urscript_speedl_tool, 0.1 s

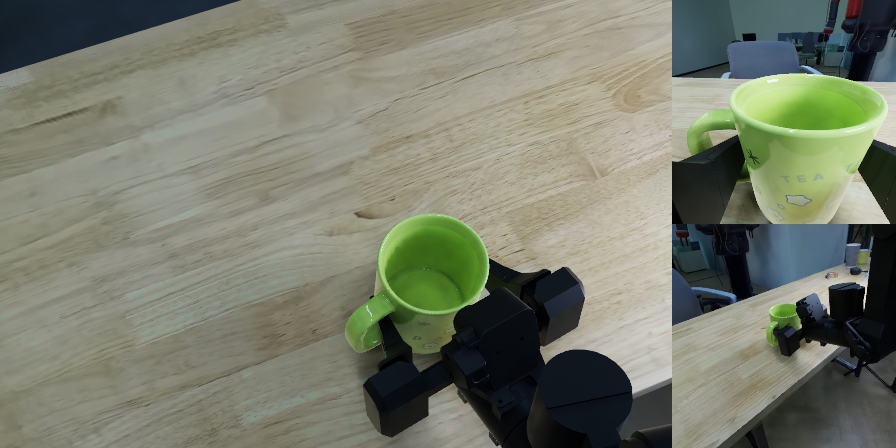R 71 673 282, -50 19 84, 86 2 51, 81. Camera 721, 0 89 45, 100 0 0

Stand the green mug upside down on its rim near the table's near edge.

speedl(in_tool([0.083, -0.012, -0.022, 0.00, -0.07, 0.49]), a=5)
rq_move(35)
